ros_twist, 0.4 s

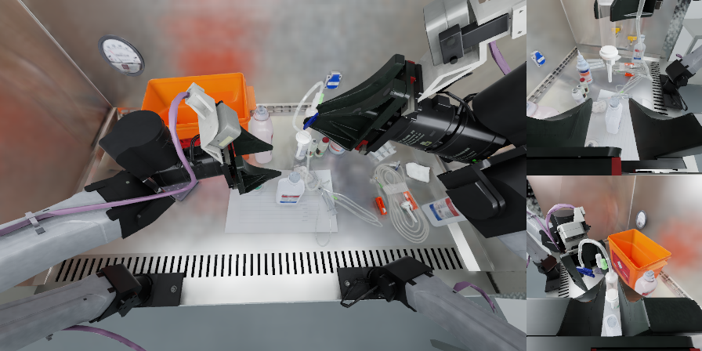R 247 -87 358, 36 93 6, 93 -36 -2, 17. L 234 -26 256, 21 -98 -1, -98 -21 1, 58. Camera 52 -4 559, 44 -2 -90, -3 -100 0

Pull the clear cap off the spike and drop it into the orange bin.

right_twist: {linear: {x: -0.001, y: 0.000, z: -0.001}, angular: {x: 0.00, y: 0.00, z: 0.00}}
right_gripper: {position: 0.000}
left_twist: {linear: {x: 0.000, y: 0.000, z: 0.000}, angular: {x: 0.00, y: 0.00, z: 0.00}}
left_gripper: {position: 0.058}
